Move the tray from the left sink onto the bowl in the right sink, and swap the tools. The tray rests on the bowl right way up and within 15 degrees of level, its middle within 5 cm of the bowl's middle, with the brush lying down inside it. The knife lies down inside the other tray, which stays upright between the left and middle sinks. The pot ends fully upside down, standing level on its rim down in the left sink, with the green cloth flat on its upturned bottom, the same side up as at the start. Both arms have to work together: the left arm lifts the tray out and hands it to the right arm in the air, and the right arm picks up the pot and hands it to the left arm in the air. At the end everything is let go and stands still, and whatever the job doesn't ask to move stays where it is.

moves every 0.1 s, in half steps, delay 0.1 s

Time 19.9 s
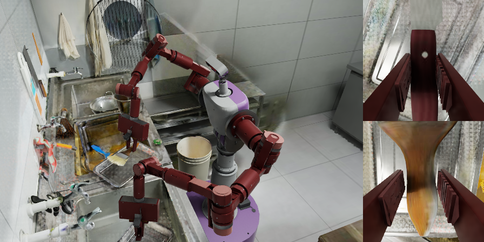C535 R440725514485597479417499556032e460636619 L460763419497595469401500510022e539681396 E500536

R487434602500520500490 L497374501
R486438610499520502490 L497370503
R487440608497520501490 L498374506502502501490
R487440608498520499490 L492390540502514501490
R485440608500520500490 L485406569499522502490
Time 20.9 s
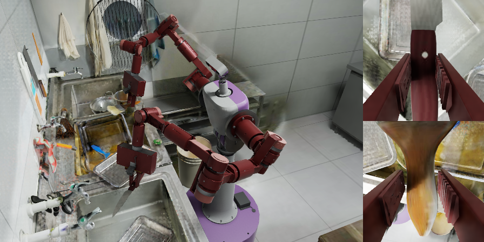C535 R434692568479597486442499581032e473621666 L454720449486595473410499543022e532658410 E500536

R496480535497508501490 L479502625500540500490
R498490516 L479502625500538500490
R500496504 L477502624500538500490
L478502622500540500490
L480502623500540500490
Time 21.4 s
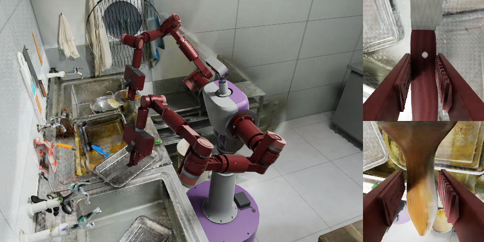C535 R433689575478596486446500584032e477621672 L448720483477595480432499573022e521656427 E500536

L483502609500534500490
L487502593500528500490
L491502565500520500490
L494502540500512500490
L497500520
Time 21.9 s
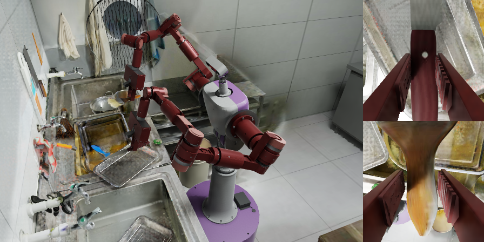C535 R434689575478596486446500584032e477621672 L445720507473595487454499589022e514656441 E500536

L498500506
hold
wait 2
L501520498
L501538496
L503562492498502499490
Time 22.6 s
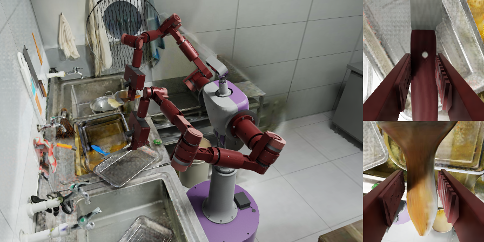C535 R434689575478596486446500584032e477621672 L444723509472595488455499589022e513658442 E500536

L503580491
L503574491498502499490
L502560494
L501542498
L501528498
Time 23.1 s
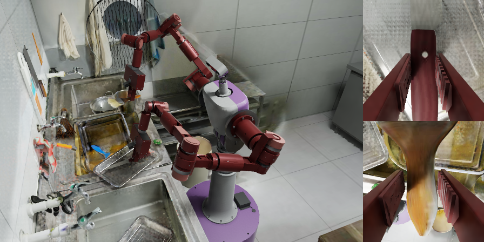C535 R434689575478596486446500584032e477621672 L445740507472595487457500590022e511665439 E500536

L500518500
L500512500
L500506500500500500529
L500502500500500500529
L500500500500500500517
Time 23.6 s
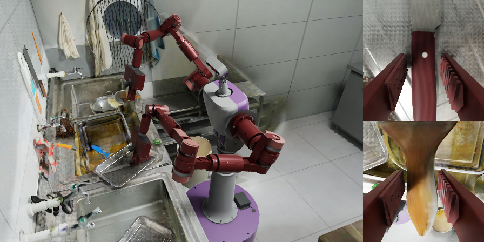C535 R434689575478596486446500584032e477621672 L445743507472595487457500590041e511667438 E500536

hold
hold
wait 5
L500480500
L500460500
L501432496
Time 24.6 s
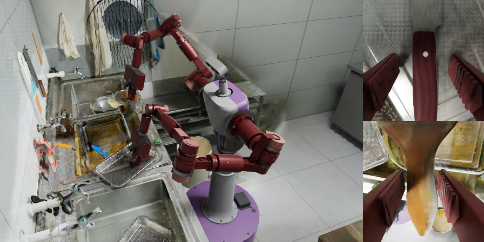C535 R434689575478596486446500584032e477621672 L445742506473595487457500590050e511666438 E500536

L503412491
L516430451502490501500
L529454410503484499500
L532480390503482497500
L534500385503480497500
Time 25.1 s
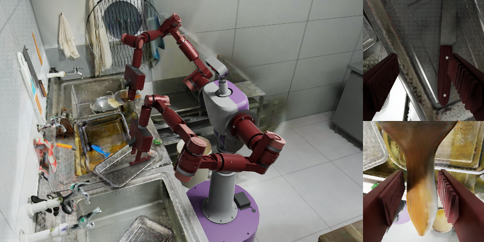C535 R434689576478596486447500585032e477621673 L449725494474596486450499587050e518660429 E500536

L535506381503480497500
L535506381503480497500
L535508381503480497500
L537508383505480498500
L537506382505478498500
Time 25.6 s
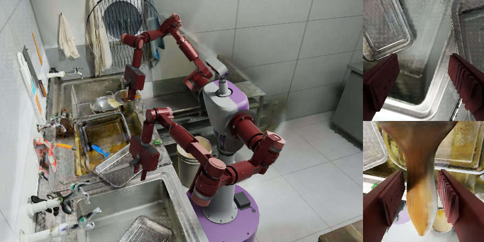C535 R434689576478596486447500584032e477621673 L458726462480597485435498576050e533664406 E500536

L537508383503480497500
L537508382503480497500
L537508382503480497500
L537508382503480497500
L537506383503480497500
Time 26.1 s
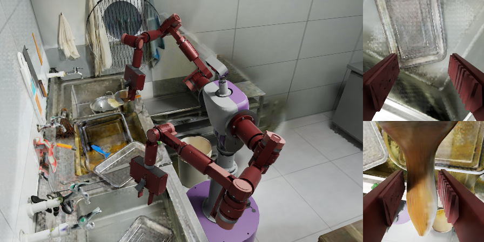C535 R434689576478596486446500584032e477621673 L468728431485598485422498563050e551671390 E500536

L537518383503480497500
L537530388503480497500
L531560409503484497500
L524588430503488499500
L515610461501494498500
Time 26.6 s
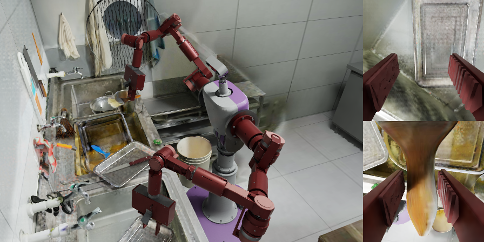C535 R434689576478596486446500584032e477621672 L477738403490598485413499549050e566679381 E500536

L506618485
L501604496
L502588501
L504564501
L503544499
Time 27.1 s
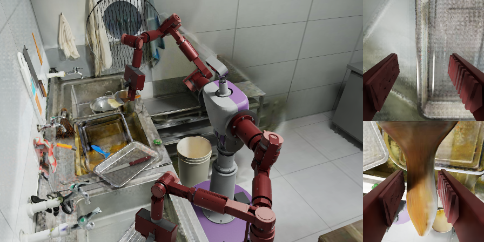C535 R434689575478596486446500584032e477621672 L478765399491598485412499548050e570689379 E500536

L500520500
L502504501
hold
hold
L500514500
L502530501
